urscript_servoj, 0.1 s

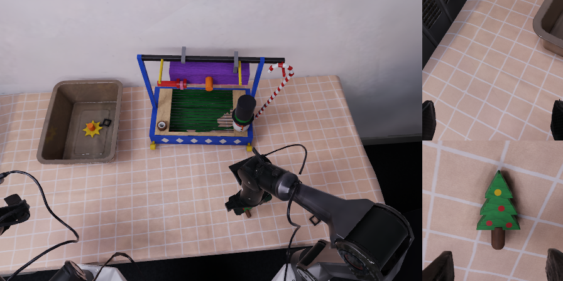R joints 37 88 -44 2 58 16, 167 -165 65, -14 -5 -99, 34 -94 0, 59. L joints 48 39 -45 -11 61 20, 157 406 260, 55 38 -74, 49 -87 -9, 80. Camera 4 -29 856, 43 -5 -90, -8 -100 2
servoj([0.6539, 1.5286, -0.7751, 0.0281, 1.0166, 0.2708]) # right
rq_move(105) # right
servoj([0.8294, 0.6761, -0.7812, -0.1962, 1.0641, 0.3565]) # left
rq_move(53) # left

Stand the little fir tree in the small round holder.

rq_move(106) # right
servoj([1.0819, 0.7612, -0.8123, -0.3231, 1.0605, 0.5193]) # left
rq_move(52) # left
